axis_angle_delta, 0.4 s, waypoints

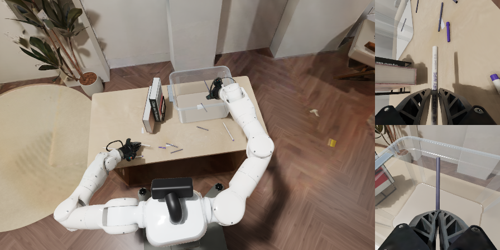R 691 -223 270, 63 34 -70, 47 -88 0, 4. L 460 233 64, 58 -57 -58, -62 15 -77, 9. Camera -114 -45 1360, 47 -2 -88, -6 -100 0

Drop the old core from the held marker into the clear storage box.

right position: 1.4 0.0 -0.2; rotation: -0.37 -0.07 -0.93 0.7; gripper: 0.0
left position: 0.0 0.0 0.0; rotation: -0.95 0.26 0.19 0.1; gripper: 0.0
